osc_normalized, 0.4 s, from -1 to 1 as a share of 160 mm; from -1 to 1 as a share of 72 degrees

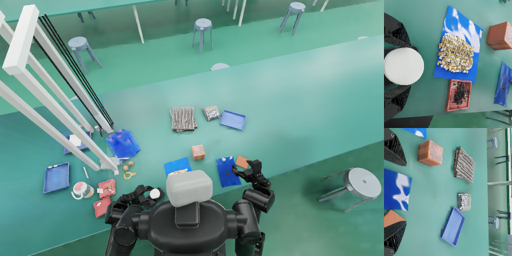R 381 -321 246, 79 26 -56, 30 -96 -2, 92. L 237 226 69, 35 -61 -71, -87 -50 0, 64. Camera -81 -15 1375, 54 -1 -84, -1 -100 0

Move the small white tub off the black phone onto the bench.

[0.000, 0.000, 0.000, 0.000, 0.000, 0.000, -1.00, 0.134, 0.041, -0.063, 0.005, -0.004, 0.016, 0.49]
